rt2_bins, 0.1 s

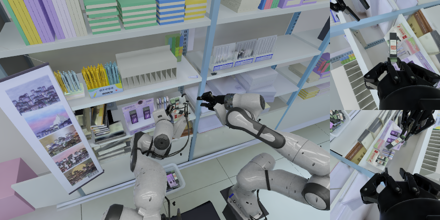R 413 -227 228, 76 47 -46, 26 42 87, 49. L 446 -34 202, 83 -43 -36, -13 47 -87, 29. Camera -306 287 1011, 66 -27 -70, -38 -93 0

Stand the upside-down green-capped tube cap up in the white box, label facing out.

0 128 118 127 116 123 134 115 130 122 127 141 121 128 254
